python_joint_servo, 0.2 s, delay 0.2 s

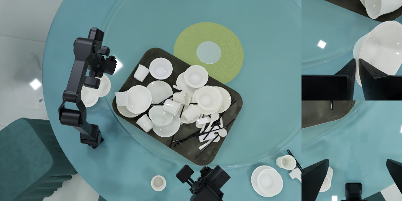R joints 0 69 66 -83 0 0, 189 -230 139, 8 0 -100, 0 -100 0, 82. L joints 36 95 93 -89 1 93, 232 395 155, -2 -3 -100, -85 -53 3, 3. Camera 131 -35 1147, 17 18 -97, 71 -70 -1
right.servo_j([0.004, 1.197, 1.158, -1.453, 0.000, -0.004])
right.gripper.move(0.082)
left.servo_j([0.623, 1.661, 1.618, -1.556, 0.012, 1.632])
left.gripper.move(0.003)

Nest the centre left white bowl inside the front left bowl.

left.servo_j([0.687, 1.825, 1.433, -1.549, -0.223, 2.055])
left.gripper.move(0.000)
